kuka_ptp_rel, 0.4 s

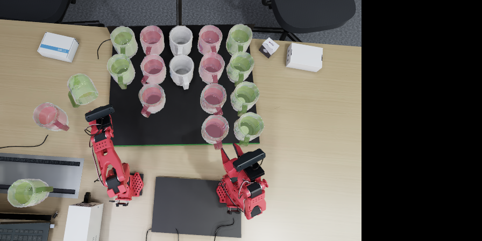R joints -28 -83 29 92 -89, 109 -141 189, 71 37 -60, -46 89 1, 36. L joints -26 -31 42 26 92, 227 307 129, 73 36 -59, 44 -90 0, 35. Camera 2 0 919, 25 1 -97, 6 -100 0

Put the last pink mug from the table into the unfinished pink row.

R: GRIP(36.3)
L: PTP_REL {A1 -11.10, A2 7.45, A3 -5.63, A4 -0.12, A5 -0.08}
L: GRIP(36.1)
